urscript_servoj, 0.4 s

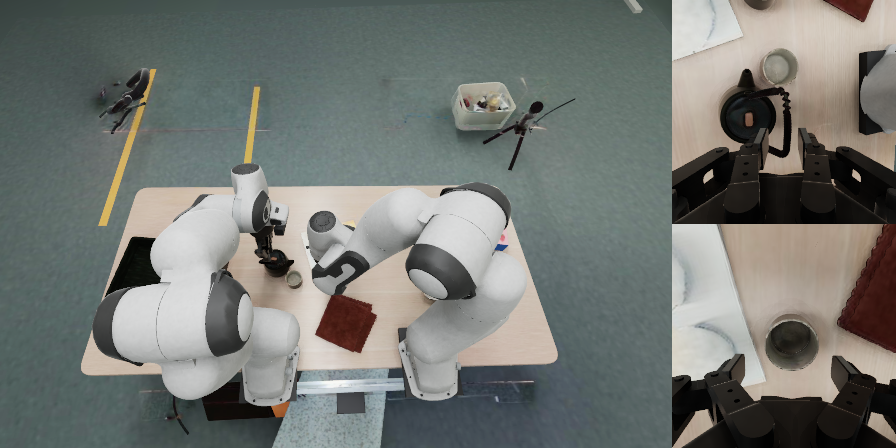R joints 25 4 25 -156 -3 160 99, 256 68 79, 0 2 -100, -100 1 0, 76. L joints -7 -23 8 -162 3 122 48, 277 248 171, -28 -1 -96, -95 9 28, 28. Camera -175 28 1186, 48 0 -88, -3 -100 -2
servoj([0.4335, 0.0736, 0.4395, -2.7163, -0.0526, 2.7976, 1.7216]) # right
rq_move(28) # right
servoj([-0.1236, -0.4085, 0.1310, -2.8307, 0.0476, 2.1335, 0.8378]) # left
rq_move(170) # left

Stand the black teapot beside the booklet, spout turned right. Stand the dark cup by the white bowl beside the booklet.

servoj([0.4415, -0.0925, 0.4560, -2.7354, 0.0856, 2.6444, 1.6034]) # right
servoj([-0.1222, -0.4548, 0.1257, -2.7842, 0.0510, 2.0339, 0.8323]) # left
